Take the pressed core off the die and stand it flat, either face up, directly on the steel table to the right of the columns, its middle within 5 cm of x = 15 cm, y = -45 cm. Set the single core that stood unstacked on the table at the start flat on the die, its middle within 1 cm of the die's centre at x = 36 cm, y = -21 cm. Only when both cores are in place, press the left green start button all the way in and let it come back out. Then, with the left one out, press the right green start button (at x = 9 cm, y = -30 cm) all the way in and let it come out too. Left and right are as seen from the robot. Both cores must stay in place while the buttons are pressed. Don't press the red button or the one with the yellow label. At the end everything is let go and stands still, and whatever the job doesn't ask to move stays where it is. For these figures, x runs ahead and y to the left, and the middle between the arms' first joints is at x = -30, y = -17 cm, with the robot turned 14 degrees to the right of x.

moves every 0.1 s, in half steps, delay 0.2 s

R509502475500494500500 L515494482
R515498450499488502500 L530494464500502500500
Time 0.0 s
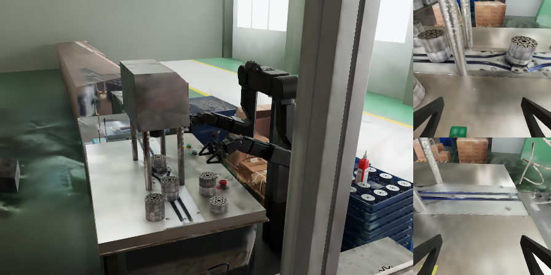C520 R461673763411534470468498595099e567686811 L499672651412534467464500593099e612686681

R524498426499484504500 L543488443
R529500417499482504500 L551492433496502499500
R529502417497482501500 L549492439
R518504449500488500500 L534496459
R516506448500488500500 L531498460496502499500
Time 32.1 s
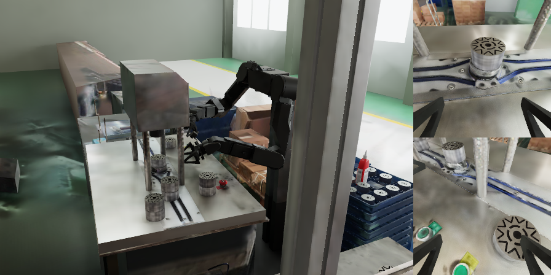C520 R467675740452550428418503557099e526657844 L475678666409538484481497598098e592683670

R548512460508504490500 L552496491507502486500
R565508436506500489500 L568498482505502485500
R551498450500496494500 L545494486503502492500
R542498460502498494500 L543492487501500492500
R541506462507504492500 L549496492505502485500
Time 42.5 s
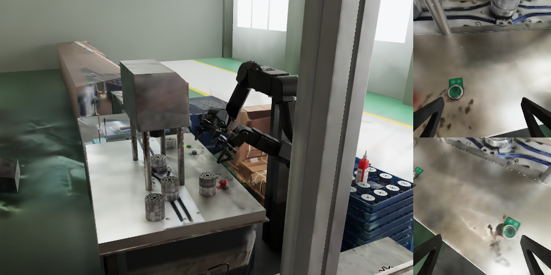C520 R499673713460571442423509563100e527675809 L515674658430571494483491598099e618675652

hold
hold
hold
hold
hold
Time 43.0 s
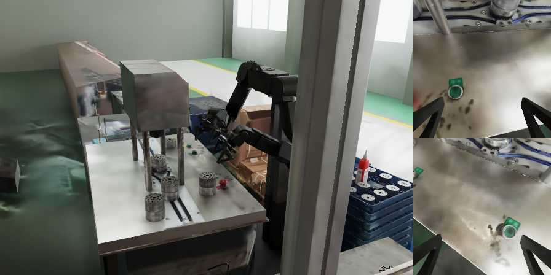C520 R499673713460571442423509563100e527675809 L515674658430571494483491598099e618675652

done
